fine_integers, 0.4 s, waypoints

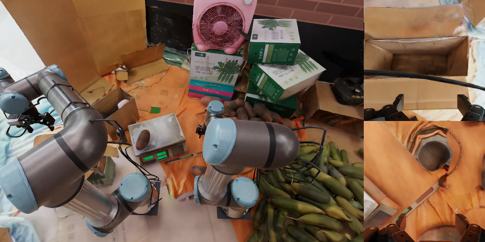R 341 -107 189, -5 0 -100, -39 -92 1, 82. L 229 690 423, -14 -2 -99, -17 99 0, 88. Camera -195 43 1211, 54 0 -84, 4 -100 2
34074,-10714,18936,30732,-6249,-713,8203,22895,69028,42263,2519,-29892,107,8759

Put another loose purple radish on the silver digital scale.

33522,-27439,16245,30561,-7292,-259,8232,22907,69020,42255,2533,-29872,124,8757
